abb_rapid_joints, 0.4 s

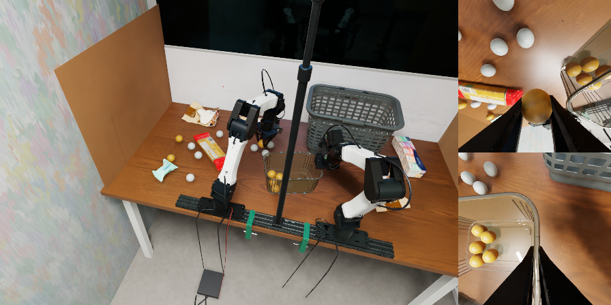R joints 20 71 41 -29 -5 7, 282 -136 122, 47 25 -85, 27 -95 -13, 7. L joints -22 116 102 -84 -4 19, 340 136 149, -8 13 -99, -63 -77 -5, 34. Camera -691 41 1022, 71 18 -68, 25 -97 0
T_ROB_R: MoveAbsJ [19.9,70.5,41.0,-28.6,-4.7,6.9], vmax, fine, tool0;
T_ROB_R: g_MoveTo 7.0;
T_ROB_L: MoveAbsJ [-21.5,115.7,102.2,-84.0,-4.3,18.6], vmax, fine, tool0;
T_ROB_L: g_MoveTo 34.3;

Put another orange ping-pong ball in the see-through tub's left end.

T_ROB_R: MoveAbsJ [20.0,70.8,41.1,-29.3,-4.6,7.0], vmax, fine, tool0;
T_ROB_R: g_MoveTo 0.0;
T_ROB_L: MoveAbsJ [-32.5,113.4,105.2,-89.9,-5.8,22.0], vmax, fine, tool0;
T_ROB_L: g_MoveTo 27.2;
